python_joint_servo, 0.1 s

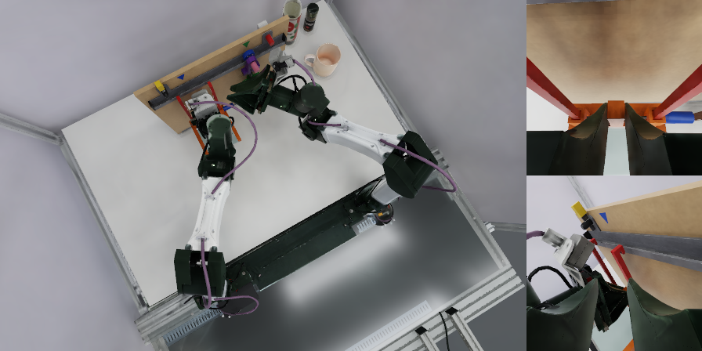R joints 23 103 66 49 -21 33, 464 -29 294, 71 68 21, 68 -57 -46, 30. L joints -34 110 82 6 -30 -12, 502 65 176, 94 -3 -34, -3 -100 -1, 16. Camera 166 55 958, 10 -6 -99, -49 -87 1
right.servo_j([0.394, 1.797, 1.145, 0.862, -0.371, 0.582])
right.gripper.move(0.030)
left.servo_j([-0.592, 1.928, 1.423, 0.106, -0.516, -0.206])
left.gripper.move(0.016)

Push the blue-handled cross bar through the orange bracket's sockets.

left.servo_j([-0.591, 1.931, 1.437, 0.097, -0.529, -0.220])
left.gripper.move(0.000)
